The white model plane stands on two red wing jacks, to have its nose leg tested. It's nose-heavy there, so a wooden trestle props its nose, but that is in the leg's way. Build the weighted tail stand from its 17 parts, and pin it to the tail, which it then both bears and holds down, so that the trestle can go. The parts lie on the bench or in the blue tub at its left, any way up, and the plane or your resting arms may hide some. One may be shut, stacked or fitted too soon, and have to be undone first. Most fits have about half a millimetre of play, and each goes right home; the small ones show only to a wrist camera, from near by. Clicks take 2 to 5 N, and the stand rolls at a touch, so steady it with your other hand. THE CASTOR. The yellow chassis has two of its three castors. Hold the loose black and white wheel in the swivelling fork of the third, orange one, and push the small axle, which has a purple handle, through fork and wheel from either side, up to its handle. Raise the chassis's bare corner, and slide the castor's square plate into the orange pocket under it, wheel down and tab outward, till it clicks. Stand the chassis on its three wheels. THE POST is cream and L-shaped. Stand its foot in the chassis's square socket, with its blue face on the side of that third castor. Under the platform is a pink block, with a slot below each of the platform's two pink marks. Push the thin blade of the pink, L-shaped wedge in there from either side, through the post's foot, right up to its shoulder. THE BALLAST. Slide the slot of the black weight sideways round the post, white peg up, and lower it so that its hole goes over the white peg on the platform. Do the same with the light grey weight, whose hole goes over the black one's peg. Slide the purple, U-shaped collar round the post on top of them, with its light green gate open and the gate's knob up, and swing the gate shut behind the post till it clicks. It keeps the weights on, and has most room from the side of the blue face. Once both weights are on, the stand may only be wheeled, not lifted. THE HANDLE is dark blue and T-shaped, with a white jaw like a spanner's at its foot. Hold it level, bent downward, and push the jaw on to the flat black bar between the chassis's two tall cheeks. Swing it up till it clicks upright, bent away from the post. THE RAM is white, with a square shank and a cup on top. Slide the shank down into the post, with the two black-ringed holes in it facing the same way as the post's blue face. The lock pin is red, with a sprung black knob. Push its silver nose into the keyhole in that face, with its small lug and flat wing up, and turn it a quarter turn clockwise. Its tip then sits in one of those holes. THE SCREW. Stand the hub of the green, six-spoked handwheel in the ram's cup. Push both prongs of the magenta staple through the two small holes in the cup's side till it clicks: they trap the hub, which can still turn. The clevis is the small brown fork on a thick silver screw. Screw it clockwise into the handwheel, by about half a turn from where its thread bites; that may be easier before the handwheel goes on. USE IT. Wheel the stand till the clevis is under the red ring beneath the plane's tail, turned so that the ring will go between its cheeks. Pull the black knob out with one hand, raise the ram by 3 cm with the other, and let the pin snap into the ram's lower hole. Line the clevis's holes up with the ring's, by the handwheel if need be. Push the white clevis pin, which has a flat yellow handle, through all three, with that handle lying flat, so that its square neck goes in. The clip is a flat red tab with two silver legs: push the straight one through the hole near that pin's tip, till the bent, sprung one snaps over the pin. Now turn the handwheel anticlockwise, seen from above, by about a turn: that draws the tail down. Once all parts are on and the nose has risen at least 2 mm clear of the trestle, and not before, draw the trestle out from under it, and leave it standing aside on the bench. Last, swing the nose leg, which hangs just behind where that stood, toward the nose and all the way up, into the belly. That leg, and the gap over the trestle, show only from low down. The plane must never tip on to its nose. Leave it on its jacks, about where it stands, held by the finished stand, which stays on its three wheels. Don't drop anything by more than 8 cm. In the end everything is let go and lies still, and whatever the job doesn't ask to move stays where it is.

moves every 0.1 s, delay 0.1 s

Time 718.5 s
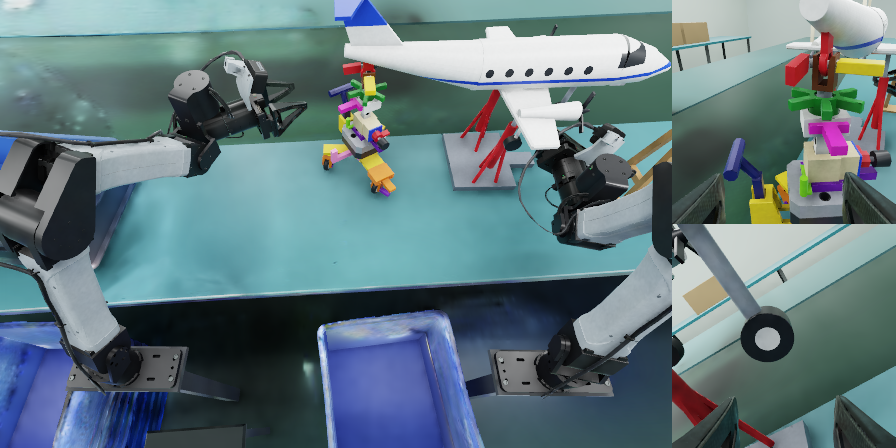C560 R619642390506500600587548495049 L482619392589500546546501411059

hold
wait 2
R500499509
R500499517
R501500523
R502509525
